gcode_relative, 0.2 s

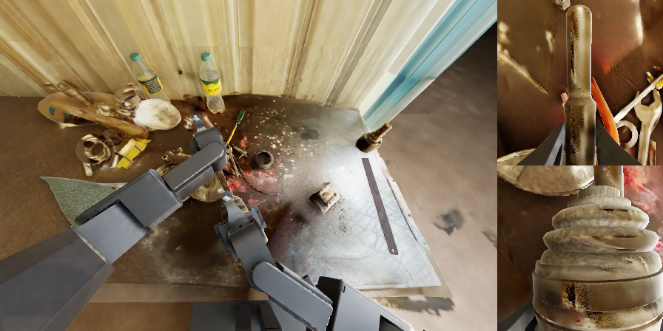R 328 61 43, 43 18 -88, 45 -89 4, 81. L 576 173 60, 41 21 -89, 44 -90 -1, 25. Base. Camera 218 30 572, 50 -1 -87, -1 -100 0

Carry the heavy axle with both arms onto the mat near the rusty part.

T1 G91 G1 X3.2 Y-0.3 Z25.2 A-0.1 B-0.1 C0.1 S41.0
T2 G91 G1 X2.8 Y0.3 Z28.8 A0.1 B-0.4 C0.0 S0.0
